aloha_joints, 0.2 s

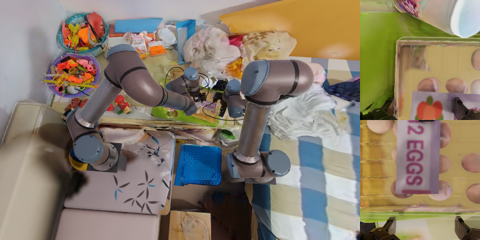R joints 95 -55 135 -169 -90 112, 390 -249 53, -2 0 -100, 96 -27 -2, 88. L joints 33 -42 101 -155 -98 136, 437 -67 63, -6 -17 -98, -21 -96 17, 88. Camera -154 8 1295, 34 2 -94, 7 -100 1
[0.583, -0.740, 1.761, -2.710, -1.708, 2.373, 1.00, 1.662, -0.954, 2.360, -2.955, -1.568, 1.947, 1.00]

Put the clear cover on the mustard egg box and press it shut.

[0.581, -0.732, 1.759, -2.721, -1.712, 2.374, 1.00, 1.663, -0.950, 2.359, -2.963, -1.562, 1.947, 1.00]
